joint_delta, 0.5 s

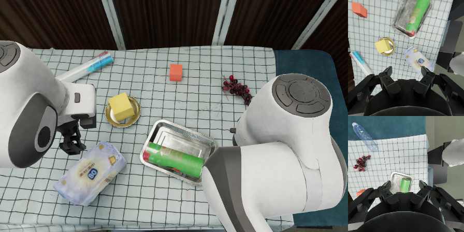R joints 3 -33 10 -154 6 122 60, 354 -171 264, 2 -1 -100, -99 11 -2, 85. L joints 0 -23 -3 -147 -1 126 36, 413 233 261, 3 0 -100, -99 -13 -3, 85. Camera 208 -14 846, 39 1 -92, 1 -100 0

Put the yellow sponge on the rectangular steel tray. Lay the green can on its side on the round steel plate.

R516747648574496668762500 L499853477774518557326500
